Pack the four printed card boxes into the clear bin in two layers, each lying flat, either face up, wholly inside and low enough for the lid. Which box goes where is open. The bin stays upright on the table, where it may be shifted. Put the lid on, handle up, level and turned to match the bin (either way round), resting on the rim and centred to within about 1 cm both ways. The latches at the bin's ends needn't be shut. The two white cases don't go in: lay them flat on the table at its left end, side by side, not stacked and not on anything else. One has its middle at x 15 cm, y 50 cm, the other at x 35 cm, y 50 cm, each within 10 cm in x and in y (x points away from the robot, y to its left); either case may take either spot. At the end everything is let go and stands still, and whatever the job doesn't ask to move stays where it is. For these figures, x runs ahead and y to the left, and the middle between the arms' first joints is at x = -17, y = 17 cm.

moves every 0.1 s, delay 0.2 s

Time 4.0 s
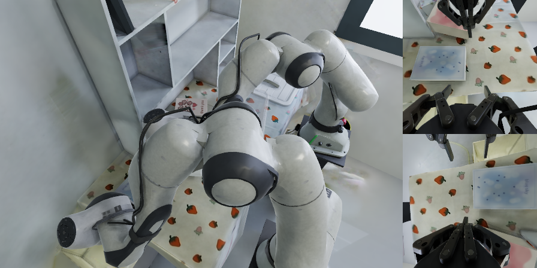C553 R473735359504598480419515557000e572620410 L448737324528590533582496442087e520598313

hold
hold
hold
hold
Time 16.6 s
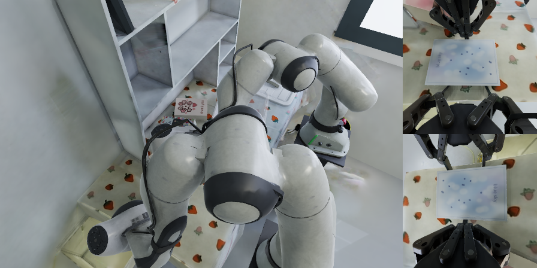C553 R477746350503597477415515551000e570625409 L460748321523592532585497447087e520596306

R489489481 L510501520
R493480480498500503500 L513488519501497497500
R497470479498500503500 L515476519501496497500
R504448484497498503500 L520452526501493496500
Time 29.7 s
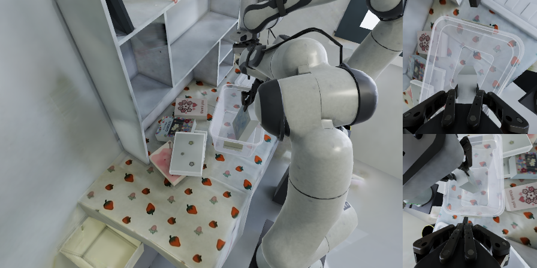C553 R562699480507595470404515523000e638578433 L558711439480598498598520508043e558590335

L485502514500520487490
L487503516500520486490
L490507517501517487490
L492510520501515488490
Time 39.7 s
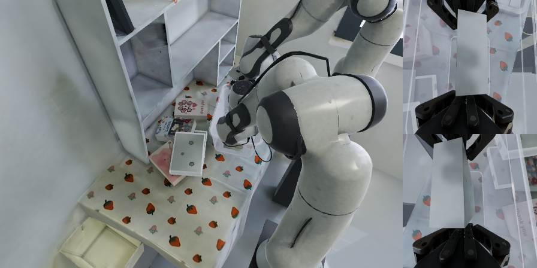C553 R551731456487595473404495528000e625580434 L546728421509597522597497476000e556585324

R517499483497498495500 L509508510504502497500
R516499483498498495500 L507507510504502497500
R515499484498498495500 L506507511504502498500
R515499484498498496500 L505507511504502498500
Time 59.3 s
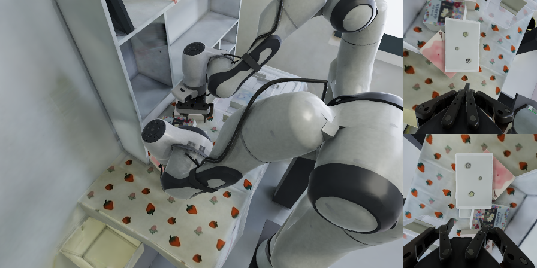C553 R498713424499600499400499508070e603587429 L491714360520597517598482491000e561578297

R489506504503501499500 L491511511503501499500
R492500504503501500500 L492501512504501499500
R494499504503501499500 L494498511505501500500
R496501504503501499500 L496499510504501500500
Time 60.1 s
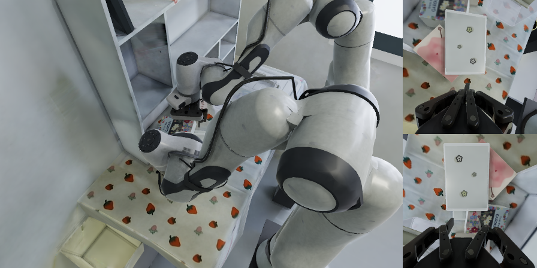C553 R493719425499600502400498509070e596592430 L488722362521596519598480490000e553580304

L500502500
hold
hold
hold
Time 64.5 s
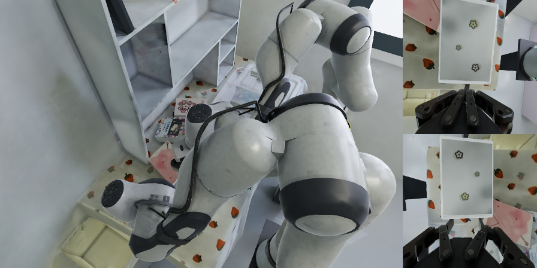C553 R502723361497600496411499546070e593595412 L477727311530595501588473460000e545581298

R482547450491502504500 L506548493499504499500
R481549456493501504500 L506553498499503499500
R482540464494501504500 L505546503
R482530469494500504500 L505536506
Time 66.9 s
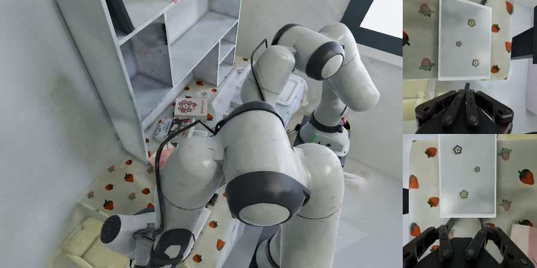C553 R502751349494599488412501548070e580610406 L474748296531595499585472455000e527590303

R503497502
R503497501
R503497500
R502497499
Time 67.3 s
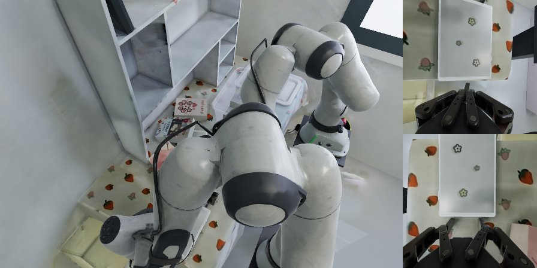C553 R502751350493599488412500547070e580610406 L474749296531595499585472455000e526591303

R501498498
R500498498
hold
hold
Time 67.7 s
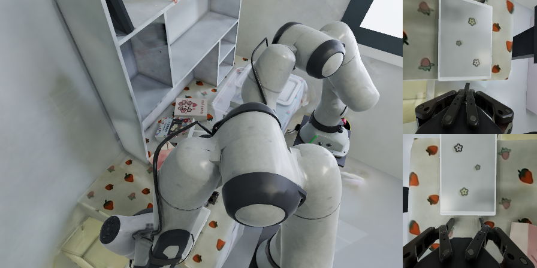C553 R503751350493599488412500547070e581609406 L474749296531595499585472455000e526591303

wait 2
R501487500 L500486500
R501474500 L500472499
R501454502 L499451500
R503438506 L500434500500501501500
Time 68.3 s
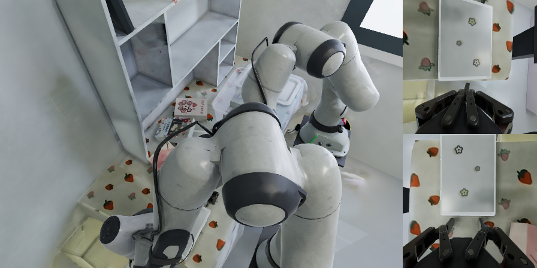C553 R502749349493599487412500548070e581608407 L474749296531595499585472455000e527590303

R501434519502502501491 L495430516503503503514
R499436532503504503491 L492434534505504505511
R495456546504507505480 L487456556508506506524
R493475555504510506488 L484478572509508506512
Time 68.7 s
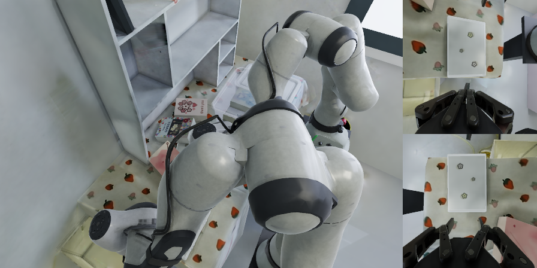C553 R500733351492599487413499549065e587601410 L471734299530595502584475452007e535586299

R490490560505511507478 L481497583511509505528
R485497561505512509488 L478508586512511505516
R481499559505512510477 L473513584513511506529
R479498558506511510488 L471517581513511506516
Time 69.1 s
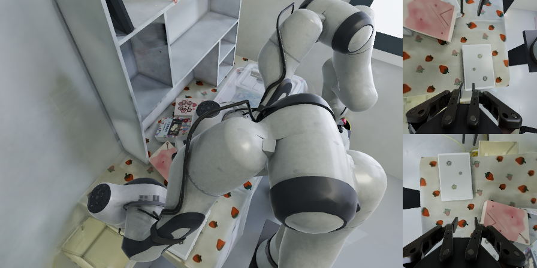C553 R498724366486599491417493556043e595593414 L467724321524596512581487443032e542583300

R478497557507510510476 L470519580513511505528
R477496557507510509488 L470519581513511505515
R476497552509509507480 L472522579514510502525
R476497548510508505490 L475526577515509500513
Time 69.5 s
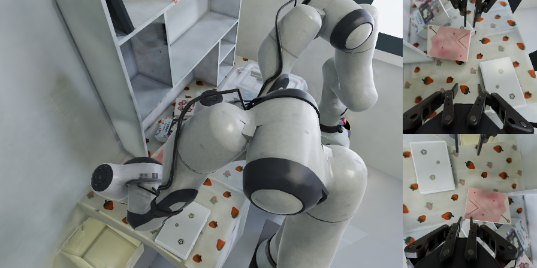C553 R493724384477597498425484564019e597592417 L461726347521594526575502434062e536586307

R477498533514506499488 L482533561517506495515
R477499520517504494500 L489539546518504490500
R480499507514502495500 L493532524513503491500
R479501499510501498500 L493522509507502493500e470523497
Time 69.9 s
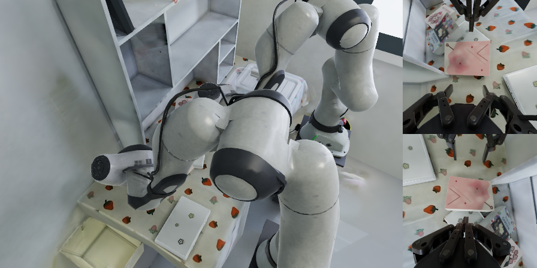C553 R489724399476597508430477568002e596592418 L456731370524589540569514429083e526594313

R480506499507501500500 L494510503503501496500e484512496
R483509503505501501500 L497501503
R484508504505501501500 L500498501
R484507504505500501500 L502499500
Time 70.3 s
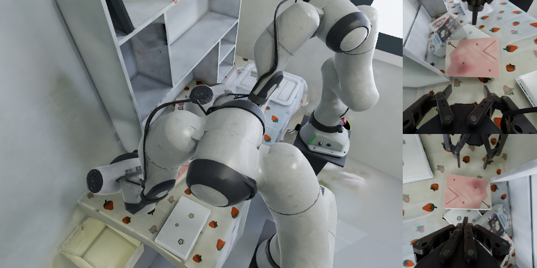C553 R488722399481597514429476567000e595593416 L454738374529583547569516429085e517601314

R486505501504500501500 L503501499
R489503499 L502502498
R493501498 L502502497
R497499499 L501502497
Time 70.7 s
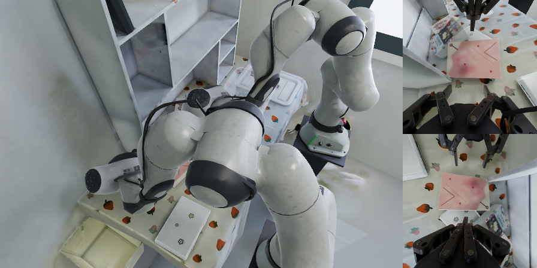C553 R485724400480596517430474566000e593595415 L454737375530582548569516429085e517601314

R500497501 L501502497
R502497501 L500502498
R503498501
R504498501
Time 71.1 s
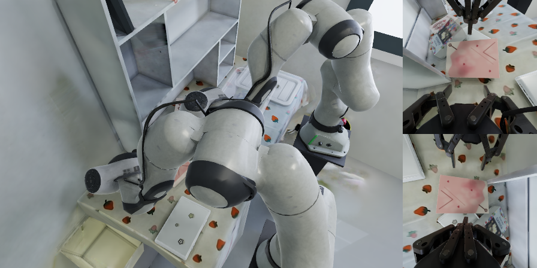C553 R483724399480596518430473566000e592596414 L454738374531583547568516428085e517601314

R504498501
R504498501
R504498501
R504498501
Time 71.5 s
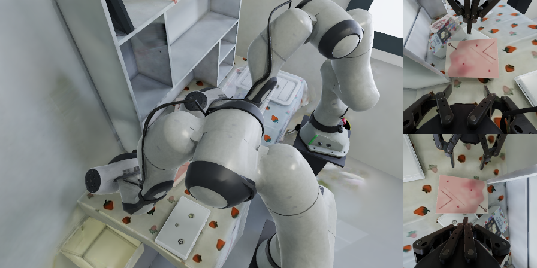C553 R483724399480596518430473566000e592596414 L454738374531583547568515429085e517601314

R504498501
R505507502496501498500 L502509503498500500500
R507517504493502496500 L505517505497500500500
R508526505489504494500 L507526508495501500500
R506533503486504493500 L507533510494501501500
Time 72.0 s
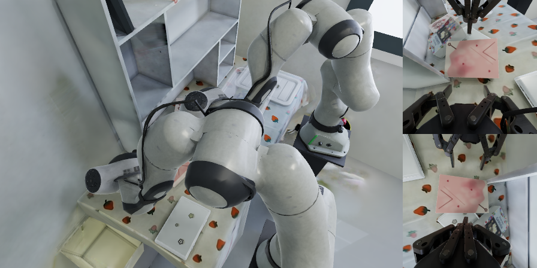C553 R484725400480596518430473566000e591596415 L455739374532583546569514429085e516601314

R499533497486503494500 L507529513495501501500
R491532491488502496500 L508522514496501502500e495509509
R485526485491501498500 L507511513497500502500e499503505
R480520481493501499500 L507502512498500502500
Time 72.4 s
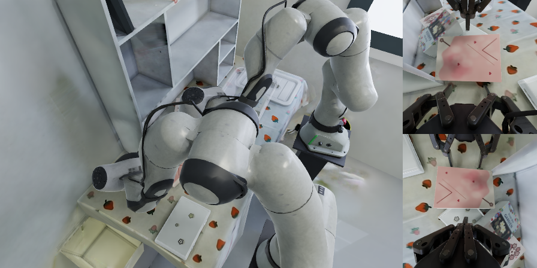C553 R488731403488599511432483571000e590597418 L459746376534584543568510427085e515604317

R474512476494500500500 L509495511
R471507475494500500500 L513491512
R476506479495500500500 L512492510
R480506483495500500500 L511492508
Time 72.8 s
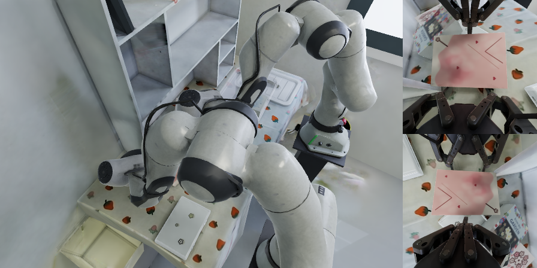C553 R486734401489599509432486572000e586600418 L461748380534585541567509427085e514606318

R486496480495500501500 L517481505
R491486477494500502500 L523471502499499501500
R502468477492498501500 L533450502499496501500
R512451479490496501500 L544431502498493501500
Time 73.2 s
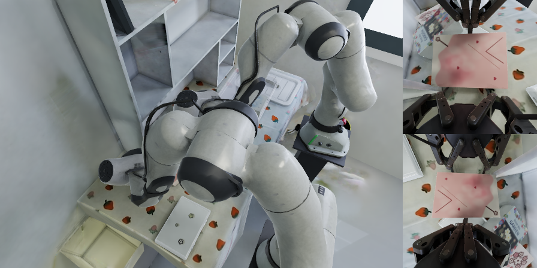C553 R485734401490599509432487572000e586600418 L461748380533585541568509427085e515605318

R522437481488493501500 L556416504498491501500
R530430482486491502500 L564408506497489501500
R535430484486490502500 L570406510497489501500
R537432484486490502500 L572408512498488501500
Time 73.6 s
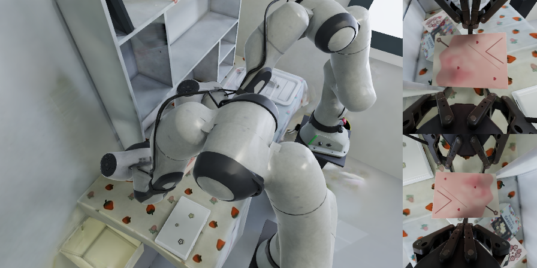C553 R489722401491599505429490570000e593594420 L465735379530586540572508431085e525596314

R541439490485490501500 L575416521498489501500
R543445495485490501500 L577422528498489500500
R545457506485491501500 L580435541499490500500
R546466513486492502500 L580444552499491500500
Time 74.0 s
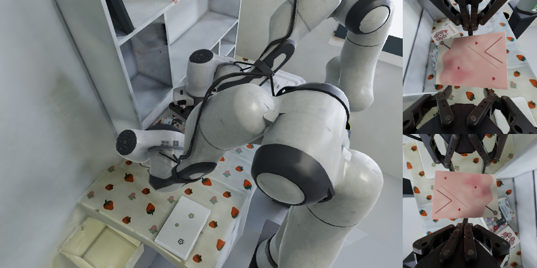C553 R501703405492600496423497564000e611584424 L479712380523589539578506438085e547582306

R547478521486494502500 L579458561499493500500
R545485525486495503500 L576468568500494501500
R542489528486496503500 L573476573500495502500
R540490528486496504500 L570481574500495502500
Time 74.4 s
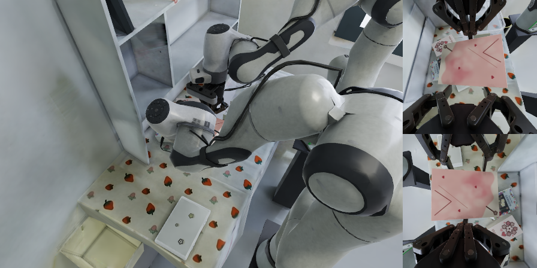C553 R518694419496599487419504558000e628579426 L497698391520591537583504444085e564578301

R538489528487496504500 L568482575500495502500
R536488529487496504500 L566480576501495502500
R535486530487497505500 L564479578501496502500
R534485532487497505500 L563480581502496501500
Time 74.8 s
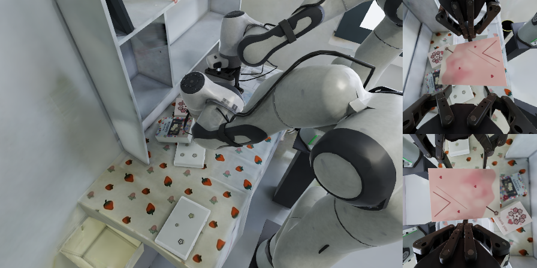C553 R535695437499598480417511554000e640578427 L516695408516593533585503448085e569578302

R534484534487497505500 L562483583502496500500
R534484536488497505500 L562486585502496499500
R531486535489497505500 L559492582501497499500
R529489534490497504500 L556496580501497499500
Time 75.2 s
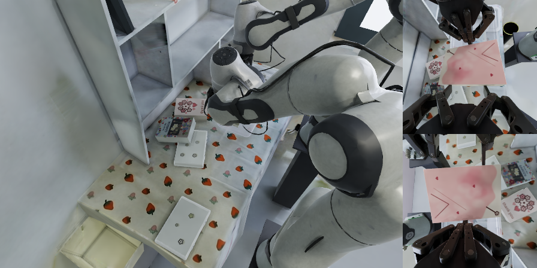C553 R550695453501596472415516551000e647578428 L532690425511595530587505452085e570579305

R516499518490497505500 L541509562499498500500
R504507504490498505500 L528520545496499500500
R493515491490498505500 L516527530495499500500
R487521484489499505500 L510528523494499501500
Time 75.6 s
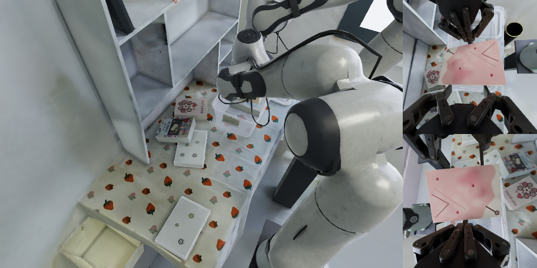C553 R562696468499594465414517549000e649578430 L545690439506596526588507453085e565581313

R484525485489500506500 L507527520495499502500
R483528488489501506500 L507526519495498502500
R484520491491501506500 L508517519
R484512493493501505500 L509509518
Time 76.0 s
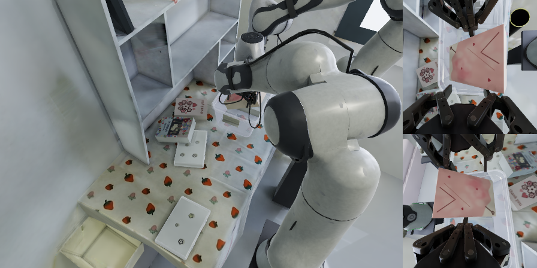C553 R565702469498591460413519546000e647578432 L545700439502599515588506453085e559584321

R483503494495501505500 L508502516
R482498494496501505500 L506499514
R481496494497501505500 L506497513503500499500
R481496495497501505500 L506498512503500499500
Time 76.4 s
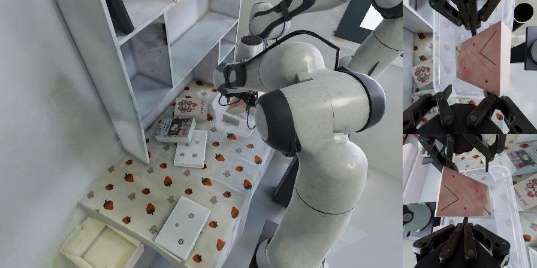C553 R566707469498590456413520546000e642578434 L545705440501599512589504454085e556586325

R481496495497501505500 L506498512503500499500
R481496495497501505500 L506498512503500499500
R482496495497501505500 L506498512503500499500
R482496495497501505500 L507498512503500499500
R483496495497501504500 L507498512503500499500
R486497495497501503500 L508498512503500499500
R488498494497501502500 L507498512503500499500
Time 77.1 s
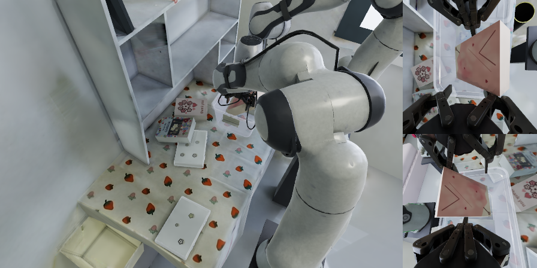C553 R565706469496590456413518546000e642578434 L545705440501599512589505454085e556586325

R489498493497501501500 L507498512503500499500
R489498493497502501500 L506498511503500499500
R489498493497502501500 L506498511503500499500
R489499493497502501500 L505498511503500499500
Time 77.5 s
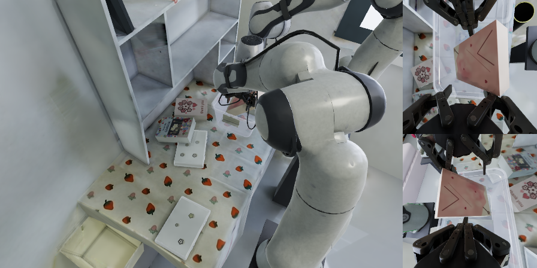C553 R564706469495590456413517546000e642578434 L545705440501599512588505454085e556586325

R489499493497501501500 L505498511503500499500
R489499493497501501500 L505498511503500499500
R489499493497501501500 L505498511503500499500
R490499493497501501500 L505498511503500499500
R490499493497501501500 L505498511503500499500
R490499493497501501500 L505498511503500499500
R487499491497501501500 L507496513503500499500
R485499489497501501500 L509495515503501499500
R481506490497501501500 L505502517503501499500
R477513489497501501500 L501508518503501499500
R476521490496501501500 L497516519503500499500
R476527490496501500500 L494522521504500499500
R480531492496500499500 L496526522504500499500
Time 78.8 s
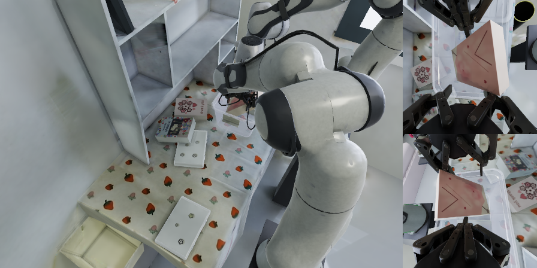C553 R562707470493590456413516546000e640578435 L545706440501599511588505453085e556586326

R484533492497500499500 L499528522505500499500
R487534492497500499500 L502529521505500499500
R489534492 L503528519505499499500
R491529491497500500500 L504523517505499499500
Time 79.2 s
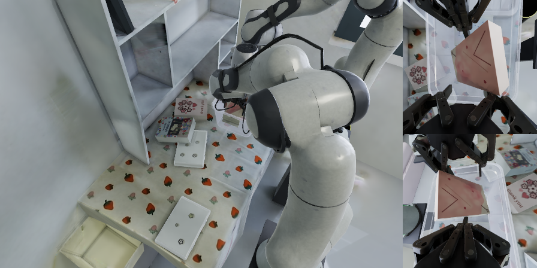C553 R559716470493589456413516547000e631579438 L542715440501599510588504452085e552589330

R492524491 L504518516505499499500
R493518491 L504512514505499500500
R494514491 L504508513505499500500
R494509492 L503504511504499500500
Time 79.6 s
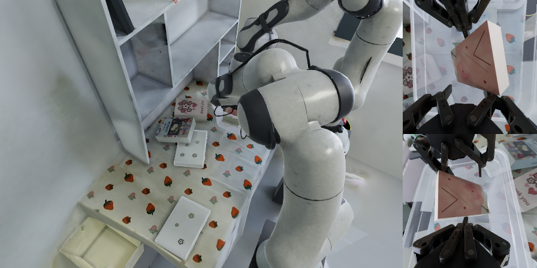C553 R558724471494589456413517546000e624581441 L542723441502599510588503452085e549592334

R495505493 L502502509504499500500
R494503493 L501499509504499500500
R494502493 L501498509504500501500
R494502493 L501498509504500501500
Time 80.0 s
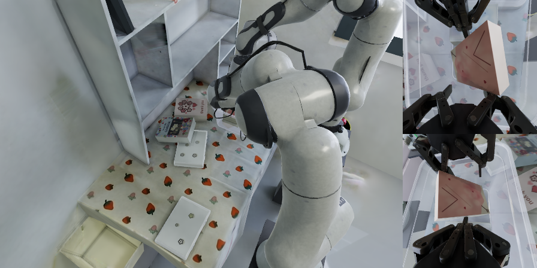C553 R559727471494589455413517546000e621582442 L543726441502599511588503453085e549593335

R494502493 L501498509504500501500
R494502493 L502498509504499500500
R495502493 L502498509504499500500
R496502493 L503498509504499500500
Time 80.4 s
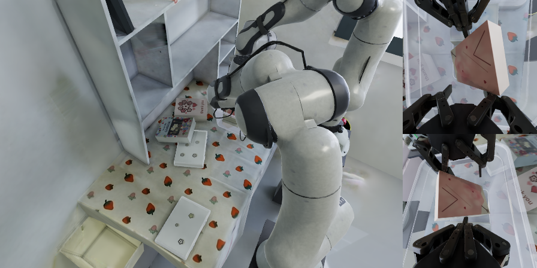C553 R558727471494589455413517546000e621582442 L542726441502599511588503452085e549593335

R496501493 L503498509504499500500
R496501493 L503498509504499500500
R496501493 L503498509504499500500
R496501493 L503498509504499500500
R496501493 L503498509504499500500
R496501493 L503498509504499500500
R496501493 L503498509504499500500
R496501493 L503498509504499500500
R495502491 L504496511504499500500
R494502489 L505494513504499500500
R495501488 L503491516506499503500
R496501486 L500487518507499506500
R497500485 L497484520509500509500
R499499482 L496480520510499510500
